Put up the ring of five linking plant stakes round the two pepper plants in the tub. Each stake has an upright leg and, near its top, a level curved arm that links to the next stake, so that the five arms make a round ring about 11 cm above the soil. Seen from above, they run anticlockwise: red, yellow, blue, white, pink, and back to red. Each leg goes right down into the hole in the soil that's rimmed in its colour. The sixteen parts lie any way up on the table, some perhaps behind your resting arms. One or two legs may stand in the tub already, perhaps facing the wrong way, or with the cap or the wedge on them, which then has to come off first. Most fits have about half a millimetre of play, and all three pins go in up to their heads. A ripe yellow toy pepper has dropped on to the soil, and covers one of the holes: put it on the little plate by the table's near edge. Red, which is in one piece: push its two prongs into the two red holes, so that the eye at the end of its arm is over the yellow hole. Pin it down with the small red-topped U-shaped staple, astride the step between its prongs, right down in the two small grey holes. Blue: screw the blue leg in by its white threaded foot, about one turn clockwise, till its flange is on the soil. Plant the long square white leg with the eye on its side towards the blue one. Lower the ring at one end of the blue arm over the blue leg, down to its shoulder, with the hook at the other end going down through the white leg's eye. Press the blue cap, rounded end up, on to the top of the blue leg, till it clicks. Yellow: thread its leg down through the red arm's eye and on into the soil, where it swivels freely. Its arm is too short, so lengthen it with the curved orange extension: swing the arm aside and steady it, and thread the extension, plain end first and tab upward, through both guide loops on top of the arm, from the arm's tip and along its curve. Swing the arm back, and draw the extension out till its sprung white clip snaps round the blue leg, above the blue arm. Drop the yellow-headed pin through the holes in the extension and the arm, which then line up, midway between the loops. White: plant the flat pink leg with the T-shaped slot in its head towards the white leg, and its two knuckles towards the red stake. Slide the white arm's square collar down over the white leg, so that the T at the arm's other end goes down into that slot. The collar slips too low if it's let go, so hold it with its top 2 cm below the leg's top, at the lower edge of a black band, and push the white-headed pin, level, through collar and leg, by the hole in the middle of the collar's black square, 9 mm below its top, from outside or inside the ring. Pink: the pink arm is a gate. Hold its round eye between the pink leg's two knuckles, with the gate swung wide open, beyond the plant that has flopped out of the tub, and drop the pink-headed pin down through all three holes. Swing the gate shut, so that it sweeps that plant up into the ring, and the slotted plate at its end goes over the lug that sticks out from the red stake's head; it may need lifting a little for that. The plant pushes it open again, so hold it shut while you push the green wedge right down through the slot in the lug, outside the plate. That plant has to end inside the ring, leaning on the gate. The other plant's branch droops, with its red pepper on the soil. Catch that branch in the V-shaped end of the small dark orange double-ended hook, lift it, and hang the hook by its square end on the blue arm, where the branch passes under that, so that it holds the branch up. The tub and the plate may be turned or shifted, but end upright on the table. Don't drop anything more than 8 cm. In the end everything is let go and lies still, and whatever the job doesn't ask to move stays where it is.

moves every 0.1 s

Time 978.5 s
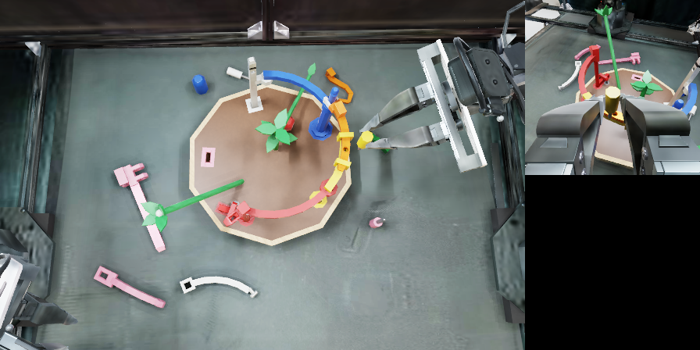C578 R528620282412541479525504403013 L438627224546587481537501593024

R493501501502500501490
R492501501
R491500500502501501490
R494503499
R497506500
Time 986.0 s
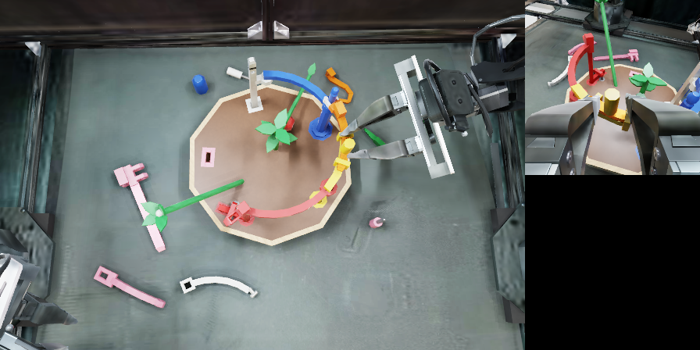C578 R524629282410540480525507403024 L438627224546587481537501593024

hold
hold
hold
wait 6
R508496503 L501491505499497496500
R515492504 L501482509498495492500
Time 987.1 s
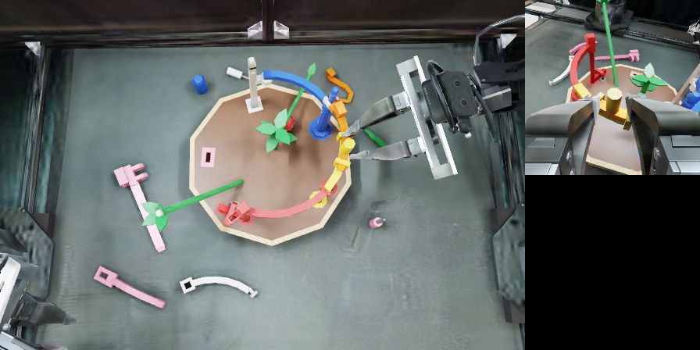C578 R525628282411540480526508404024 L438625225548586480537501593024

R521490506 L502484515495488494500
R523491506 L503491517493483497500
R518485496499500498500 L503498519491479500500
R513480488499500497500 L502502518491479501500
R513483474501499491500 L501506518491479503500
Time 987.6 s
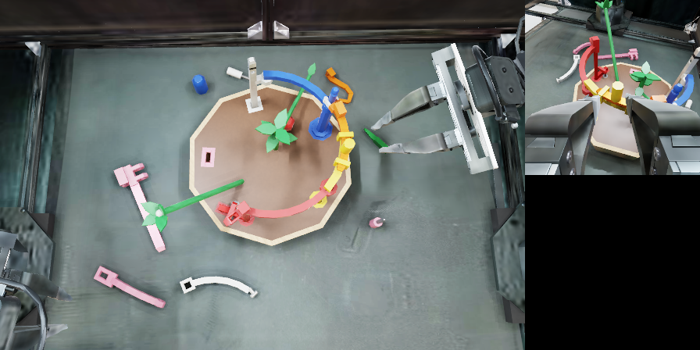C578 R533621281411542481525507403024 L439622232555582485511510599024

R514489466503497485500 L500508517491479503500
R509495475503497488500 L500507512494486502500
R510498475504497488500 L500508511495488503500
R512500474504498486500 L500508512494486503500
R510499475504498488500 L500508511495487503500
